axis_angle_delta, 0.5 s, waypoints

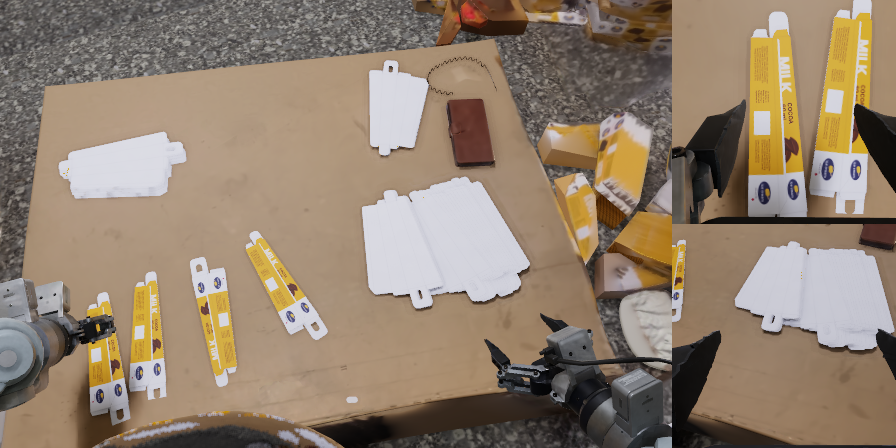R 298 -333 237, 79 21 -58, 25 -97 -2, 92. L 448 331 106, 39 -1 -92, 8 -100 4, 68. Camera 103 -36 1051, 45 -7 -89, -16 -99 0

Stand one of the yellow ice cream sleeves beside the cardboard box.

left position: 1.5 1.8 -1.7; rotation: 0.41 0.76 0.51 6.5; gripper: 6.7
